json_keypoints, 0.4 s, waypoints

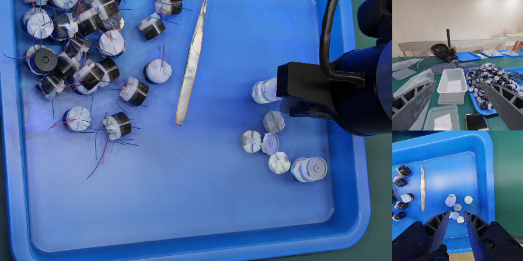R 236 -218 50, -3 0 -100, -12 -99 0, 25. L 360 208 197, 96 -10 -26, -11 -99 -2, 83. Camera 157 207 726, 8 -43 -90, -3 -90 43
{"right": {"points": [239.2, -218.8, 169.7, 238.9, -195.9, 49.7, 233.3, -240.9, 49.7]}, "left": {"points": [244.8, 220.5, 229.1, 354.2, 157.3, 196.4, 365.6, 259.3, 198.4]}}

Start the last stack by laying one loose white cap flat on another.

{"right": {"points": [229.2, -218.9, 161.9, 229.5, -195.7, 42.1, 229.6, -240.5, 41.8]}}
